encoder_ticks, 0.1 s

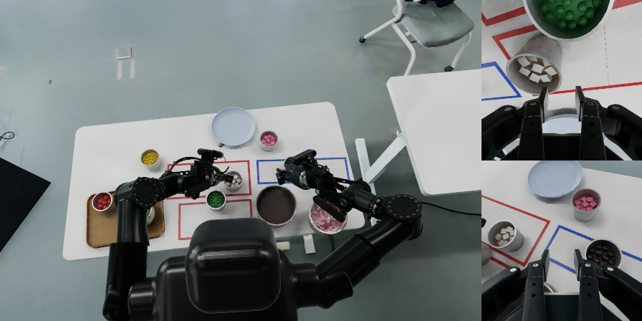R joints 72 -55 -9 102 -71 13 -15, 421 -219 171, 55 34 -76, 41 -90 -11, 35. L joints -95 -2 34 -64 18 -18 22, 437 19 105, 34 -22 -91, 31 94 -12, 34. Camera -36 -47 1313, 40 -1 -91, -7 -100 -2
2871,1417,1944,3214,1240,2199,1877,35,965,2025,2434,1318,2252,1844,2296,34

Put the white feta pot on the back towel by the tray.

2878,1419,1947,3230,1247,2201,1862,36,974,2015,2433,1343,2262,1835,2289,36
